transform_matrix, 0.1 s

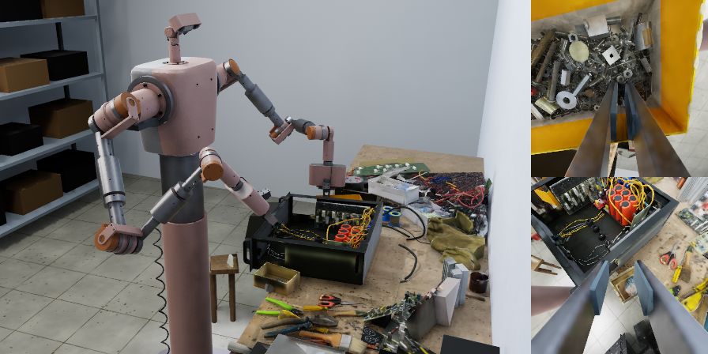R 453 -294 211, 44 47 -77, 73 -68 0, 27. L 486 302 31, 2 -10 -99, -98 -18 0, 7. Camera 941 -1678 879, -32 88 -34, 94 34 0
right matrix: 0.520 0.733 0.440 0.453 0.564 -0.681 0.468 -0.294 0.642 0.005 -0.767 0.211; gripper: 0.027
left matrix: 0.174 -0.985 0.020 0.486 -0.979 -0.175 -0.104 0.302 0.105 -0.002 -0.994 0.031; gripper: 0.007

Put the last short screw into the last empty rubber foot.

right matrix: 0.519 0.733 0.439 0.453 0.564 -0.680 0.469 -0.294 0.642 0.004 -0.767 0.211; gripper: 0.026
left matrix: 0.169 -0.986 0.015 0.486 -0.980 -0.170 -0.104 0.302 0.105 0.003 -0.994 0.030; gripper: 0.008
